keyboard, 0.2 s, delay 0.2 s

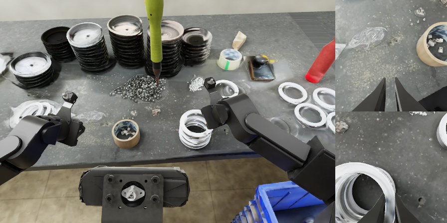R 135 574 443, -21 85 48, 91 -1 41, 12. L -265 572 394, 22 79 57, 93 0 -36, 12. Camera 665, 0 78 63, 100 0 0

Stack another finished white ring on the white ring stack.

R> a1 r2 s1 x6
